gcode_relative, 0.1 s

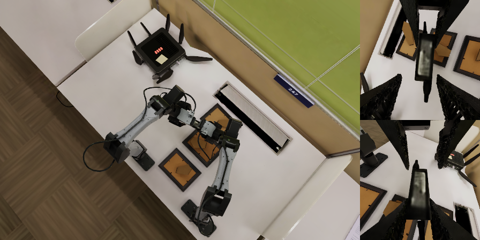R 314 78 179, -13 82 -56, 94 28 19, 40. L 296 159 200, 35 -44 -83, -92 -33 -22, 71. Camera 38 -50 1384, 18 18 -97, 71 -70 0

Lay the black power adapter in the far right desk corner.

T1 G91 G1 X4.4 Y-16.4 Z4.6 A-0.7 B0.4 C-3.0 S0.0
T2 G91 G1 X-0.6 Y23.2 Z6.7 A-1.7 B-0.1 C3.8 S71.5
